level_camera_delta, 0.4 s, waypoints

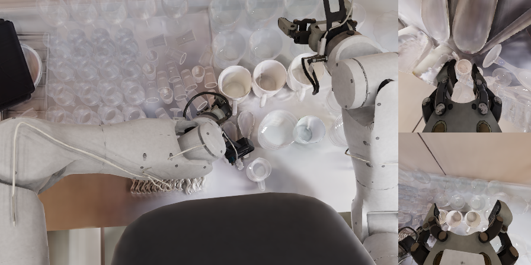R 222 691 388, -18 59 79, 98 2 21, 121. L 41 920 259, 20 79 58, -77 49 -40, 33. Camera 954, 0 98 20, 100 0 0

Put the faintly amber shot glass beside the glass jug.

L490470495500500500489
